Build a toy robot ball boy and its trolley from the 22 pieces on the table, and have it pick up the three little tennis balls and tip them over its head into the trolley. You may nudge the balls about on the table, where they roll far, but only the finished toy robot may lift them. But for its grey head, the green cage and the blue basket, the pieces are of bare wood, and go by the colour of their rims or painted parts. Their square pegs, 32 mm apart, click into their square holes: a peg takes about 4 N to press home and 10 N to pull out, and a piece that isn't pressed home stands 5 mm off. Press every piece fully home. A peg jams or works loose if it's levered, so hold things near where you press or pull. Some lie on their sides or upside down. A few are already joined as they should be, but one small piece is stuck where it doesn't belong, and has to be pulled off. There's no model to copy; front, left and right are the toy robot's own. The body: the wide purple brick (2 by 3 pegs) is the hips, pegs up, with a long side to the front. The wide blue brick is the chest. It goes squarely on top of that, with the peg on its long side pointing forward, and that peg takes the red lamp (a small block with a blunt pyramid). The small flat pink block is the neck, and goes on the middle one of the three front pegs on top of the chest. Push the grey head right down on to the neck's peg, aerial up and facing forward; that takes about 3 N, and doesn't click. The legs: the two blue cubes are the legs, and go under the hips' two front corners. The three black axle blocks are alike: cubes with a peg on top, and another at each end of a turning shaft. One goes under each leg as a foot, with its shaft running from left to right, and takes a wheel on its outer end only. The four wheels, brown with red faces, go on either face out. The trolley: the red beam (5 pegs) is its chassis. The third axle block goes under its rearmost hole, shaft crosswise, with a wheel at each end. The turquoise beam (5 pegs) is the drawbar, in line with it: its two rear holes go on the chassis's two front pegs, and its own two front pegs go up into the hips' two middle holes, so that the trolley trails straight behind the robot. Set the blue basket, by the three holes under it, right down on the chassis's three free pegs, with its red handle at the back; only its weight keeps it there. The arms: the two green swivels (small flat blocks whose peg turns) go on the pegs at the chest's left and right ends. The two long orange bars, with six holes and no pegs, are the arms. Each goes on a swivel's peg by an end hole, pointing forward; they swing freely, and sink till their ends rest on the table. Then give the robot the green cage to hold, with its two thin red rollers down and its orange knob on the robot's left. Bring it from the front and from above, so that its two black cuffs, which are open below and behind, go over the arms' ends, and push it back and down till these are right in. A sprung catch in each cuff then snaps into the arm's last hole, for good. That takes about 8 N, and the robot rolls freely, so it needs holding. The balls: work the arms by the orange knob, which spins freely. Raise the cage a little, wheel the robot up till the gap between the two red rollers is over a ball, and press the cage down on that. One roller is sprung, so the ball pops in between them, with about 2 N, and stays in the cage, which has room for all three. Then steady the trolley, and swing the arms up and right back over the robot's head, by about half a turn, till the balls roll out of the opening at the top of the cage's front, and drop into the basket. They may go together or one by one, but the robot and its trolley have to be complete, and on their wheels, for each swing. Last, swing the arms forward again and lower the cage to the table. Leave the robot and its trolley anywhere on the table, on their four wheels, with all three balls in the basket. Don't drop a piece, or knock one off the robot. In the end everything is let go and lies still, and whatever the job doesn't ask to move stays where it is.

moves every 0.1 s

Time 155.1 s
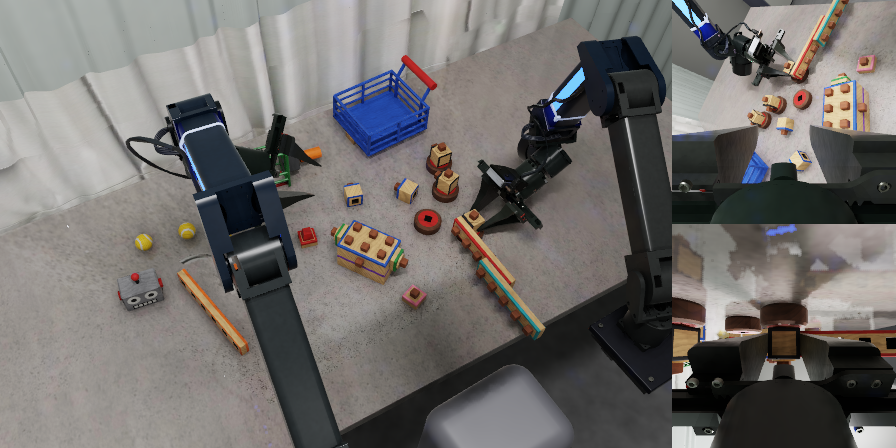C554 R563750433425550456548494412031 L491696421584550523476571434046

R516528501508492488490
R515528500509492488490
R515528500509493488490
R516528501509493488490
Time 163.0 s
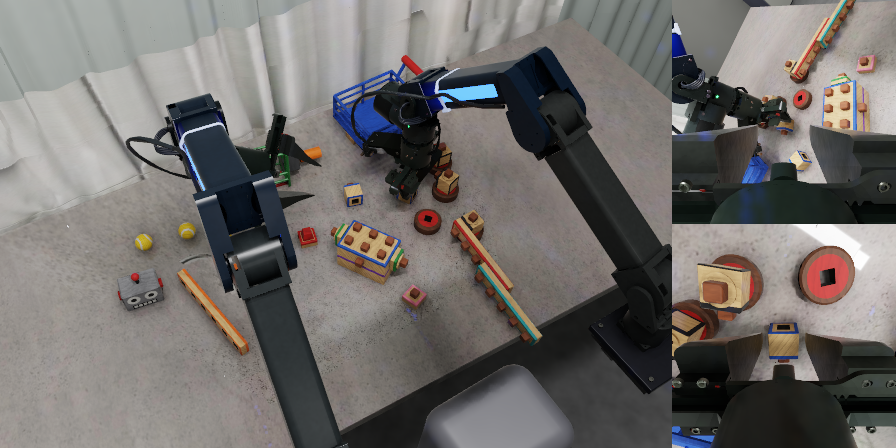C554 R535750453501600499441499419046 L491696421584550523476571434046

R500507500
R500505500
R500502500
hold
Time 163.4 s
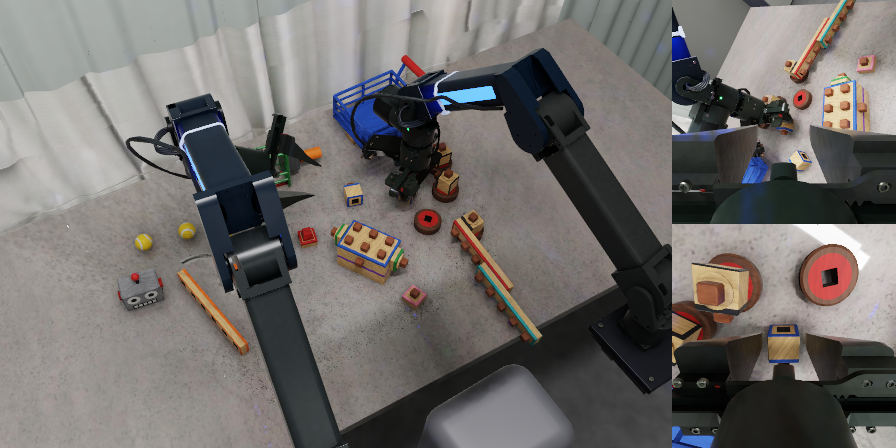C554 R535752453501600499441499419046 L491696421584550523476571434046

R500500500500499500460
R500500500500499500460
R500500500500500500469
R500500500500500500470
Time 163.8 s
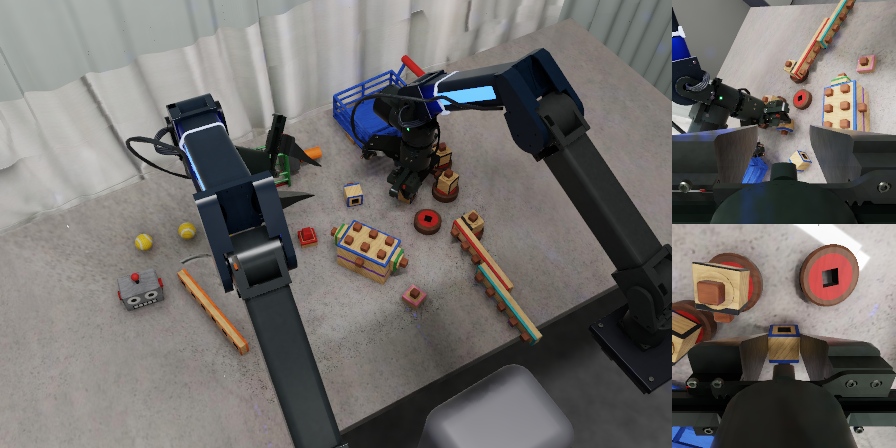C554 R535752453501600499442499419031 L491696421584550523476571434046

R500500500500500500470
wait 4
R499489500501499500490 L500493501501500501500
R497477500 L500485501502500502500
R490472501504497504490 L501480501502500503500
R483473502507496507490 L501479500502500504500
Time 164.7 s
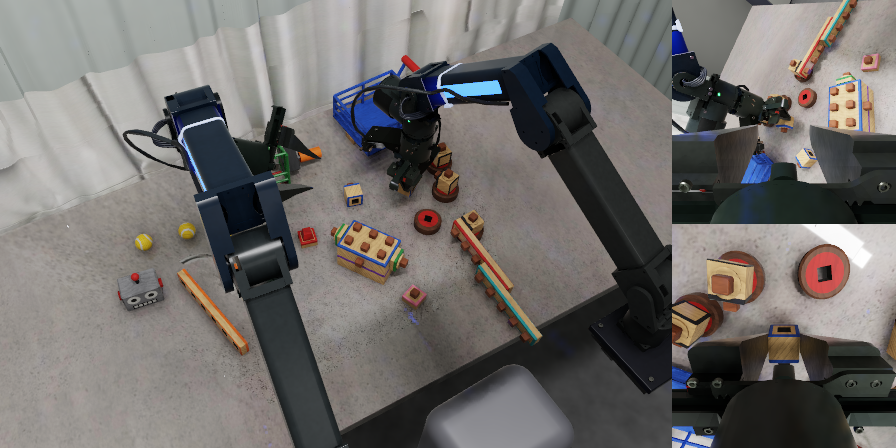C554 R534745453499600502443501418031 L491691421583551525475572436046

R476480503510493510490 L502481498501500503500
R471485504512492512490 L502482497501500503500
R467486504514491513490 L502483495500500503500
R466484504515491514490 L502483495499500503500
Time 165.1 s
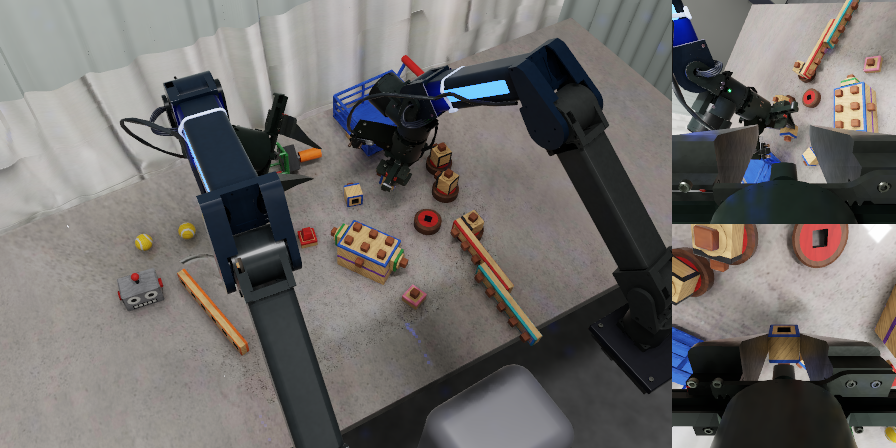C554 R525741453485598515451506413031 L491685420581553526473572436046

R465481502516491515490 L502485493498500503500
R466478501516491515490 L502486491497500503500
R467476499516491515490 L502488491497500503500
R468474498516491515490 L503490490496500503500
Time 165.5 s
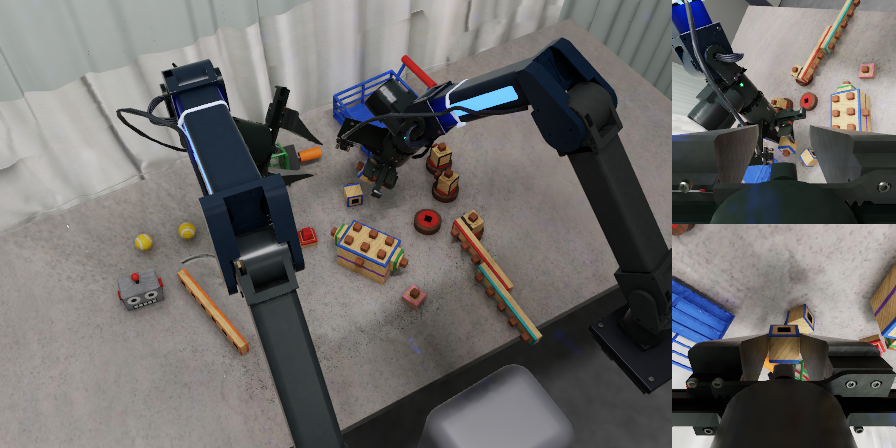C554 R515736452467590530459515410031 L492680417579556524471569434046

R470472496515491515490 L502493492496500502500
R471470495515491515490 L502495492495500502500
R473471492516491515490 L501498495495499502500
R474472490516491516490 L501500498496499502500
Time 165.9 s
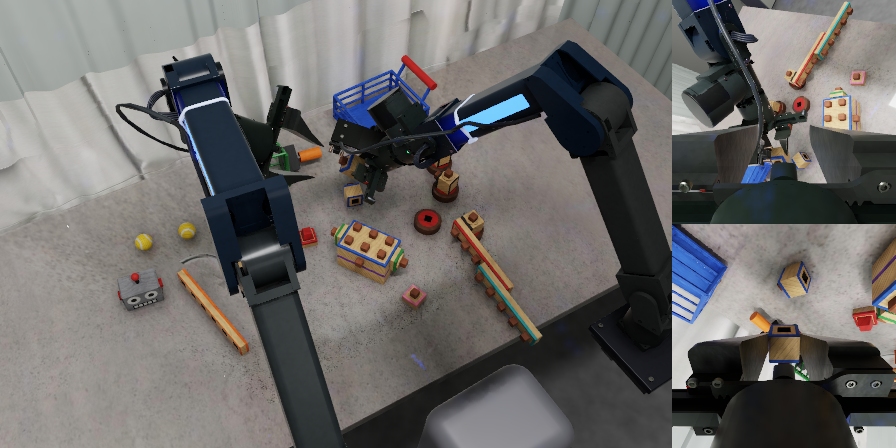C554 R507730449450577540466525409031 L492679415578559522470565430046

R477474488516491516490 L501502502497500502500
R479473488515492516490 L501504504497500502500
R481472486515492516490 L502508505497500502500
R483470483516492516490 L502509507497500502500
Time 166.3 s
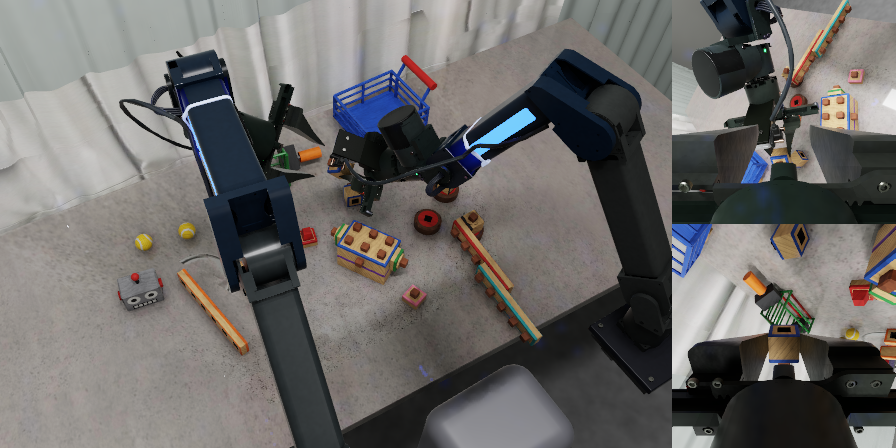C554 R502724443434560546469535411031 L493680417577560520469563429046

R487468481516493516490 L501509509
R489466479516493516490 L501510509
R493463478516493516490 L502510508
R496462477515493516490 L503510507499500502500
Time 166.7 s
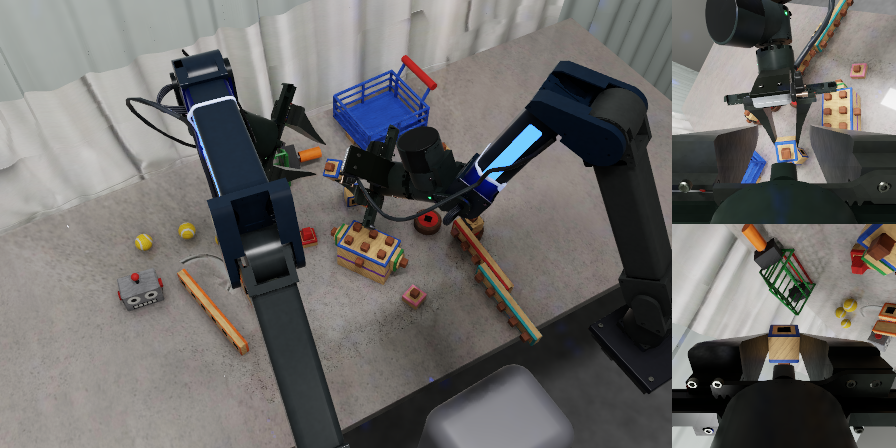C554 R500716435422539549470545416031 L493684421577561519469562428046

R499464478514494515490 L504509506
R500468481512495513490 L503508506
R500472484509496511490 L502507505
R499478489506497508490 L501506503
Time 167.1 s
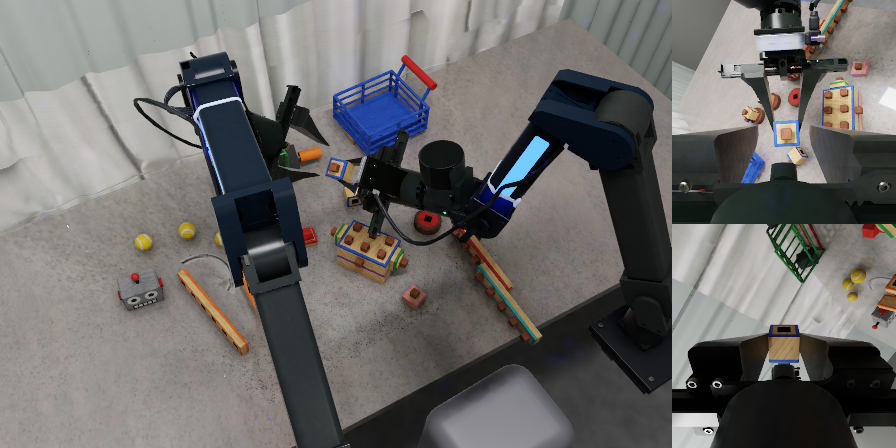C554 R501708429415523548468551420031 L494686422576562519468561428046

R500482491505497507490 L502505502
R501484491505498506490 L502504502
R501484491505498506490 L502504502
R501485492504498505490 L502502502
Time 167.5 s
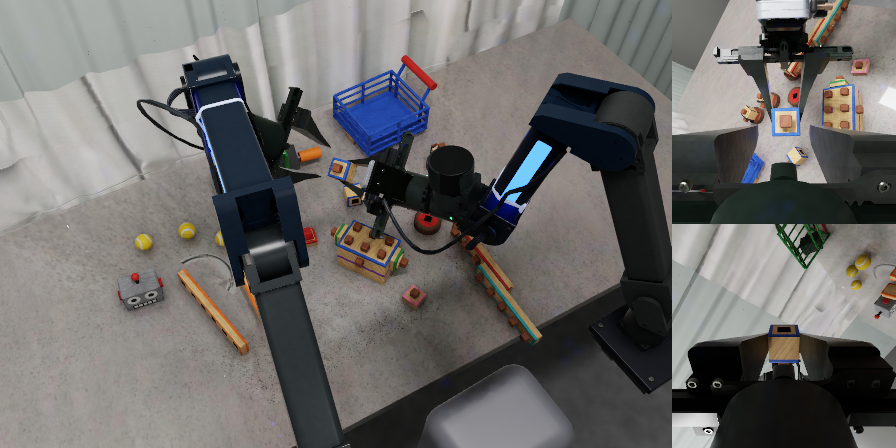C554 R502705427414517547467553422031 L495687423576562519468561428046

R501486494504498505490 L502502502
R500487493504498505490 L502502502
R500487492503498505490 L502503502
R500489493503499504490 L501503501
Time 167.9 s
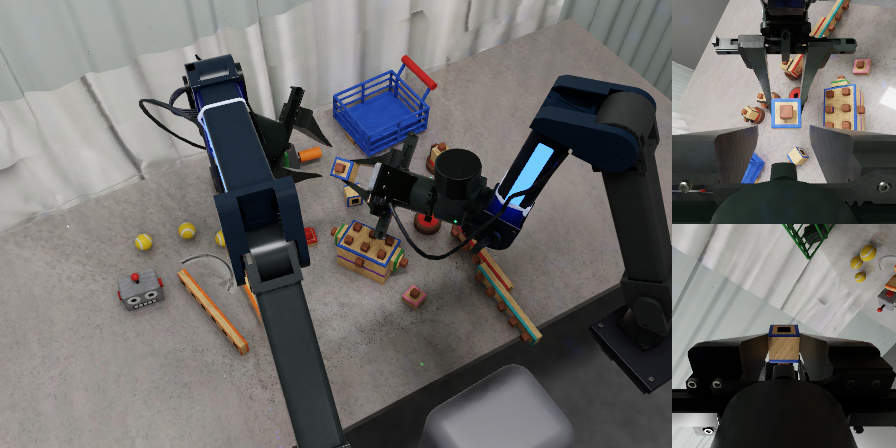C554 R502703425412512547467554423031 L495688423576562519468561428046

R500491496502499503490 L501503501
R500492498 L500503500
R500493499 L500502501
R499493499
R499493499
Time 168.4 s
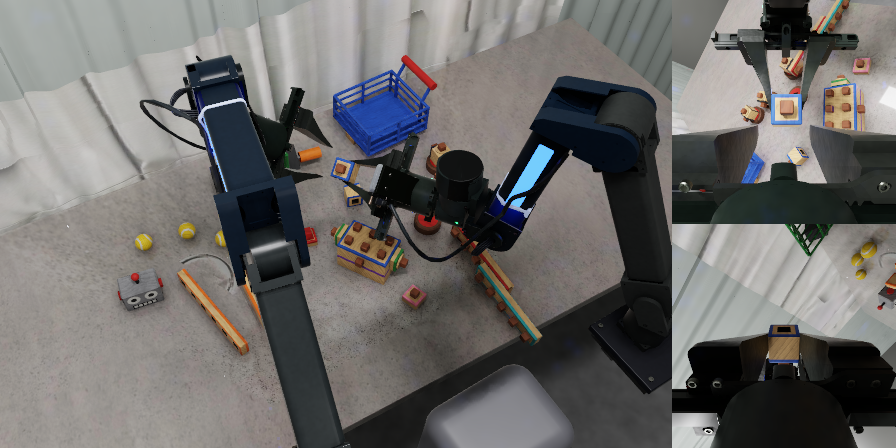C554 R502702424412511546466555423031 L495688424576562519468561428046

R499493499
R499495499
R500498499
hold
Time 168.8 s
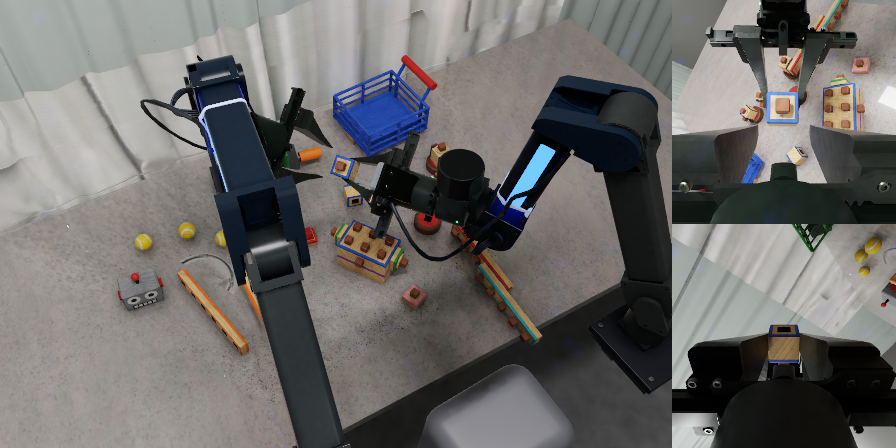C554 R502701424412509546466555424031 L495689424576562519468561428046

hold
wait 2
L505503501
L510507502
L509504502
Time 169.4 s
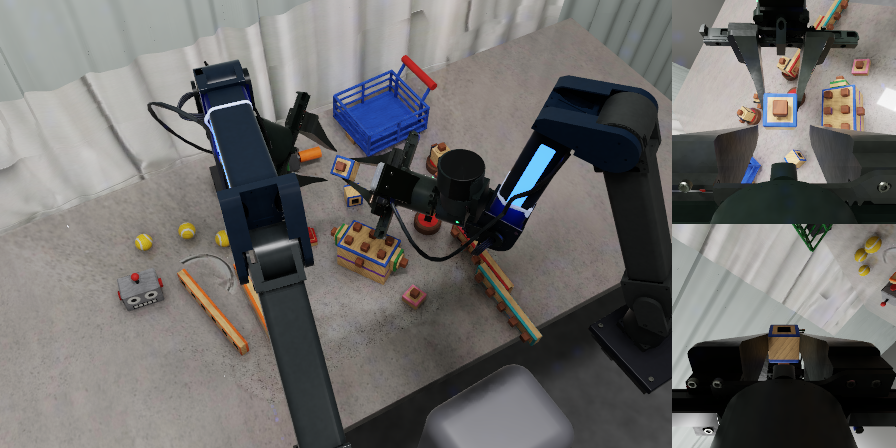C554 R502701424412509546466555424031 L498691424576563518468560427046

L506502502
L504502502
L505503502
L506502502
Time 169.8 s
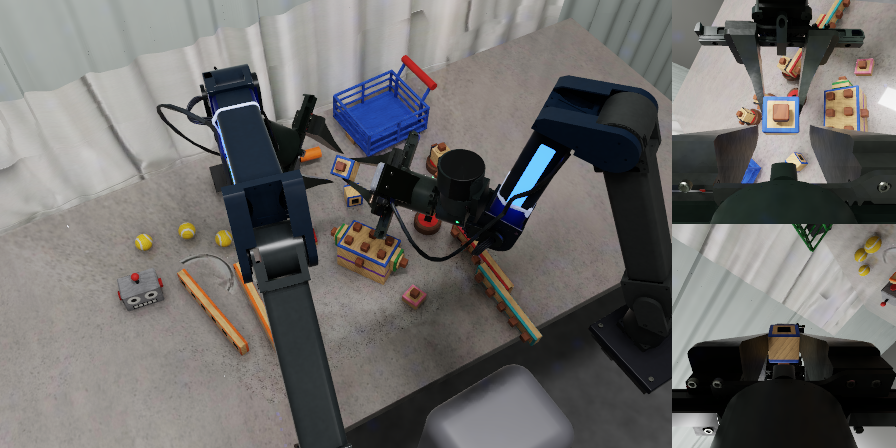C554 R502701424412509546466555424031 L500693425576563518468560427046

L504500501
L503500501
L504501501
L504501501
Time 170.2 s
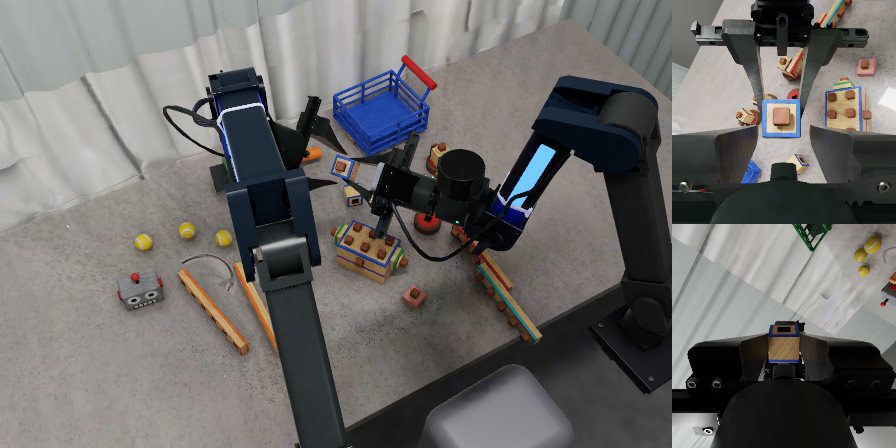C554 R502701424412509546466555424031 L501694425576563519468561427046

L502499501
L500498500
L500497500501499501460
L499497500501499501460
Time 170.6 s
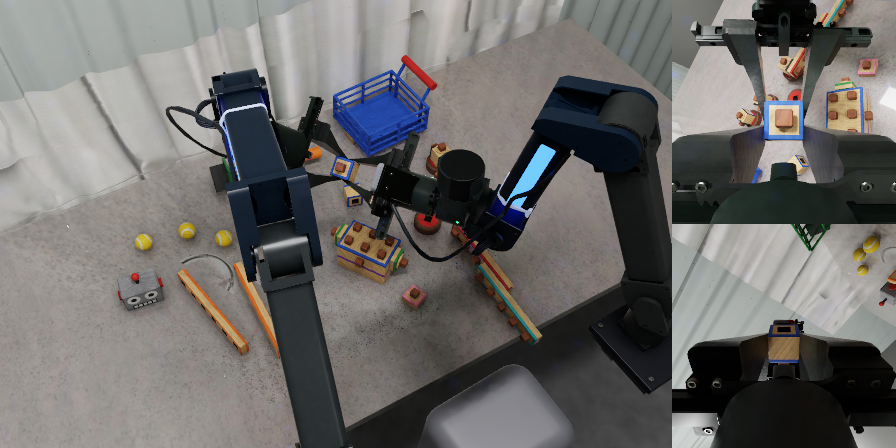C554 R502701424411509546466555423031 L502694425576563519468561427031

L499497500501500501469
L499499500500500500470
L500499500500500500470
L500500500500500500470
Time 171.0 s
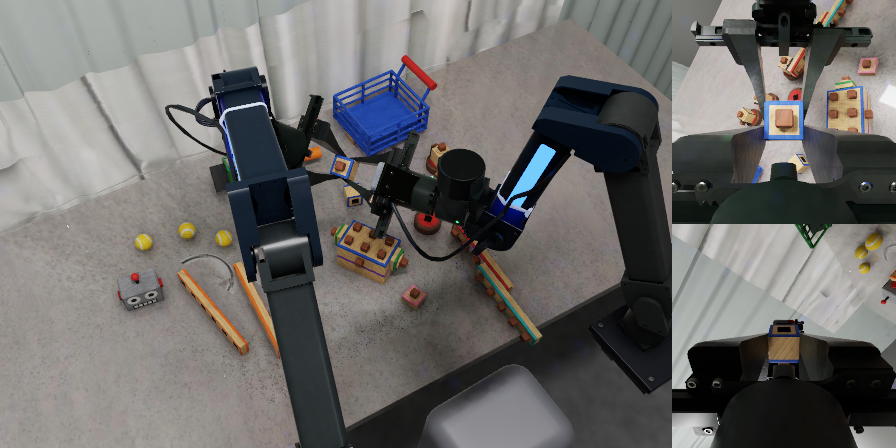C554 R502700424411509546466555423031 L502694425575563519468561427031

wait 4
R500501500500500499516
R500501500500500499516
R500501500500500499513
R499498500
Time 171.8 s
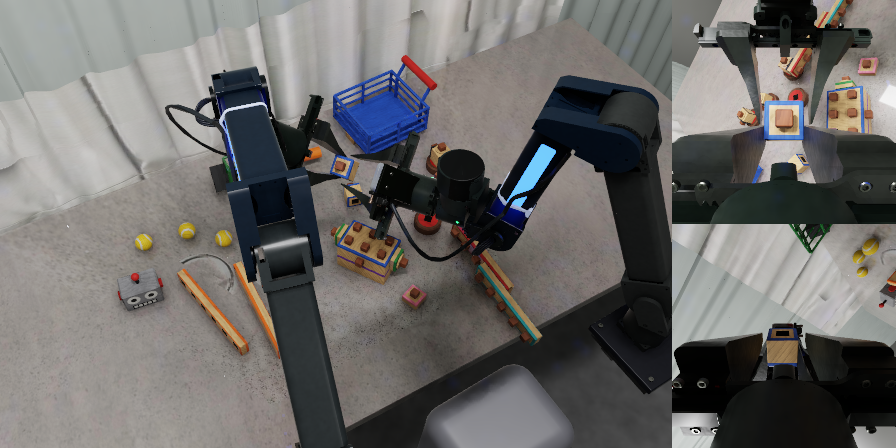C554 R502702424412510546466554423045 L502694425575563519468561427031

R499497500
R499497500
R499498500
R510500497499500500500
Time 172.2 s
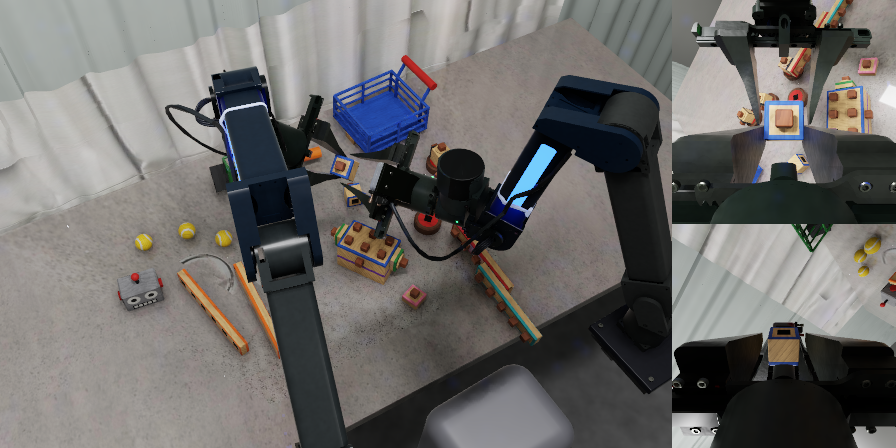C554 R503701424412510546466555423045 L502694425575563519468561427031

R521502495498501500500
R526509504495503498500
R526515513492504496500
R524521520489505494500 L499501498501501500490
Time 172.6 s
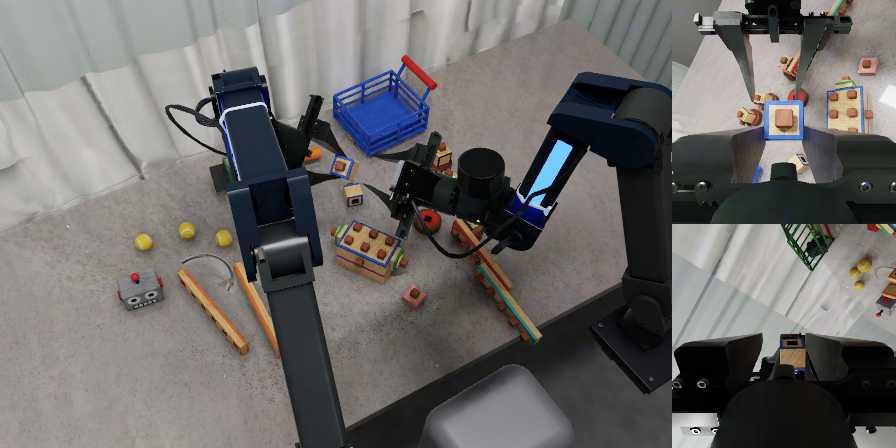C554 R513705427415517550465552422045 L502694425575563519468561427031

R521525521487505494500 L499502496
R517524519488505495500 L498501496502502500490
R518524518488505495500 L495504491505506501490
R521525519487506495500 L493509484506510502490
